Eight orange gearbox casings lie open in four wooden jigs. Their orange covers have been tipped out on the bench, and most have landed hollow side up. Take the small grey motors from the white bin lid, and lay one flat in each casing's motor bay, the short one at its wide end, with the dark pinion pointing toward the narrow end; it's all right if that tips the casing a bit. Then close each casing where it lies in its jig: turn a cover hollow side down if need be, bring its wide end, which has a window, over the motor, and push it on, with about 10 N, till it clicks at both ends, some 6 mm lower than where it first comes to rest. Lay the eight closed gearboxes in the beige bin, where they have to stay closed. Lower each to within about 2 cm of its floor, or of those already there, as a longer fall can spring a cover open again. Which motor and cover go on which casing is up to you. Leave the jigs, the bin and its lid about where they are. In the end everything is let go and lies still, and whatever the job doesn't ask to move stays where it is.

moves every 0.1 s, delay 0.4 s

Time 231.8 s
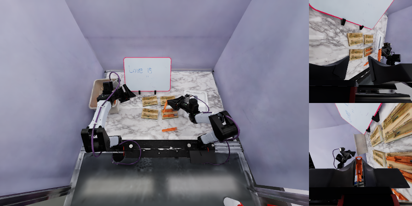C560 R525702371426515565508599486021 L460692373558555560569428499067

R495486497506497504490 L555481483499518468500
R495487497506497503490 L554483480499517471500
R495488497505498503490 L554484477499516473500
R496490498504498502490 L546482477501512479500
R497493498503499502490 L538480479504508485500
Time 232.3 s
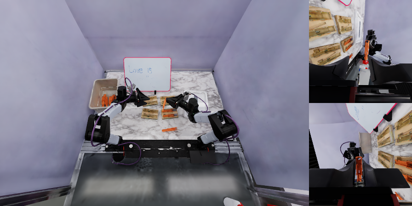C560 R523696372424507565504600494021 L488696368588528538529404501067

R499496500 L525481483505504490500
L518485488505501493500
L512493492503499496500
R500502500 L509498494
R500502499 L508500494
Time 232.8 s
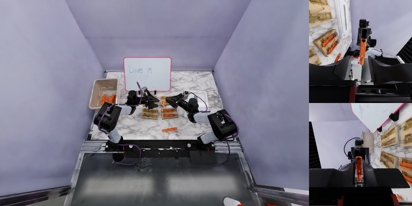C560 R522693371423502564501600499021 L507695363597507522506400503067

R500502499 L508500494
R500502499 L507501494
R500502500 L506500494
R501502500 L503500495
R501502500 L502500495
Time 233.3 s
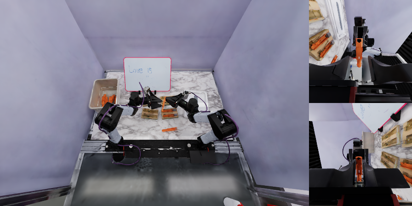C560 R522693371423501564501600499021 L511692361597503522503400500067

R501502500 L502500495
R501502500 L502499495
R501502500 L501500495
R501502500 L500501496
R500502500 L499502497
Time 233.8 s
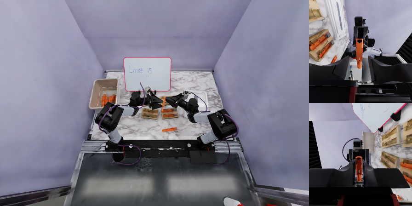C560 R521693371423501564501600499021 L513692361597503523503400501067

R500502500 L499502498
R501502500
hold
hold
hold
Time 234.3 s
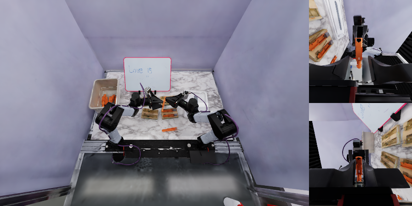C560 R521693371423501564501600499021 L513692360597502522502400499067

L500500500499500500462
L500500500499500500462
L500500500500500500472
hold
hold
hold
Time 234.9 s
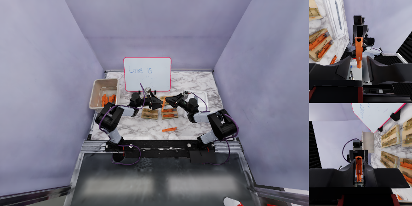C560 R521693371423502564501600499021 L513692360597502522502400500044

hold
L500500500500500500484
L500500500500500500484
L500500500500500500474
L500499500500500500482
R500501500500500499524 L500499500500500500482
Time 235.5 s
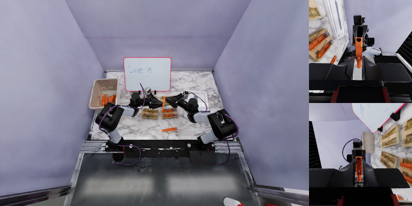C560 R521693371423502564501600499021 L513692360597502522502400500027

R500501500500500499524 L500499500500500500483
R504501499500500499522 L495499501
R509500497 L490499503
R517501493503497498500 L485499504
R524501488505495496500 L481499504
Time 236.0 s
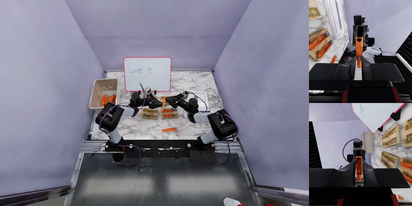C560 R521693371423502564501600498032 L513692360597502522502400500018

R522504480511486488508 L484498502
R517508471517477481508 L489497499
R508513466521470476506 L495495496501503499490
R503517464522466473500 L496495496501503499490
R499516466522465473500 L496495497
